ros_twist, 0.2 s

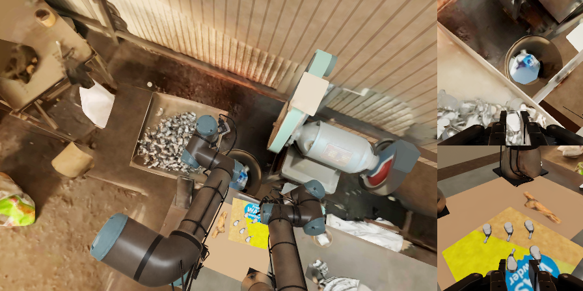R 304 -71 63, -56 37 -74, 58 81 -3, 32. L 528 265 74, 1 -3 -100, -69 -73 2, 20. Camera 301 143 1234, 20 7 -98, 38 -92 1

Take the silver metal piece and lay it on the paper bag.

right_twist: {linear: {x: -0.009, y: 0.061, z: 0.086}, angular: {x: -0.34, y: -0.35, z: -0.80}}
right_gripper: {position: 0.032}
left_twist: {linear: {x: -0.169, y: -0.018, z: 0.036}, angular: {x: -0.20, y: 0.03, z: 1.17}}
left_gripper: {position: 0.000}
